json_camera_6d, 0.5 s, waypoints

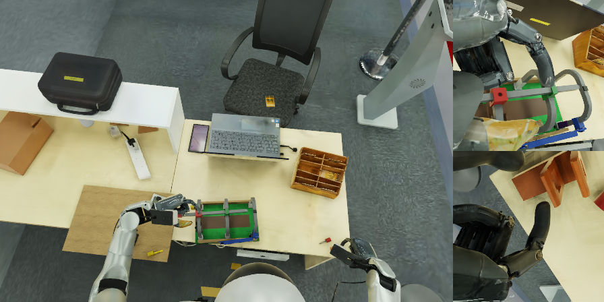R 480 414 1252, -38 37 84, 13 -88 45, 33, tips 26 107 127, 18 147 136, 2 107 74, -19 110 78, -39 109 74. L -111 230 1048, 74 64 19, -53 74 -41, 36, tips 55 -109 117, 60 -152 130, 28 -105 68, 7 -114 72, -12 -119 68. Camera 1320, 1 -46 -89
{"right": {"position": [0.480, 0.414, 1.252], "rotation": [-0.914, -0.285, -0.290, 0.132, -0.883, 0.450], "gripper": 0.033, "thumb": [0.026, 0.107, 0.127], "index": [0.018, 0.147, 0.136], "middle": [0.002, 0.107, 0.074], "ring": [-0.019, 0.110, 0.078], "little": [-0.039, 0.109, 0.074]}, "left": {"position": [-0.111, 0.230, 1.048], "rotation": [0.406, -0.205, -0.890, -0.535, 0.737, -0.414], "gripper": 0.036, "thumb": [0.055, -0.109, 0.117], "index": [0.060, -0.152, 0.130], "middle": [0.028, -0.105, 0.068], "ring": [0.007, -0.114, 0.072], "little": [-0.012, -0.119, 0.068]}}

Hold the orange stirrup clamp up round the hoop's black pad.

{"right": {"position": [0.475, 0.418, 1.261], "rotation": [-0.914, -0.284, -0.291, 0.131, -0.883, 0.451], "gripper": 0.038, "thumb": [0.026, 0.108, 0.127], "index": [0.018, 0.146, 0.136], "middle": [0.002, 0.107, 0.074], "ring": [-0.019, 0.110, 0.078], "little": [-0.039, 0.109, 0.074]}, "left": {"position": [-0.111, 0.230, 1.048], "rotation": [0.408, -0.205, -0.890, -0.535, 0.737, -0.414], "gripper": 0.040, "thumb": [0.055, -0.110, 0.116], "index": [0.059, -0.152, 0.129], "middle": [0.028, -0.105, 0.068], "ring": [0.007, -0.114, 0.072], "little": [-0.012, -0.119, 0.068]}}
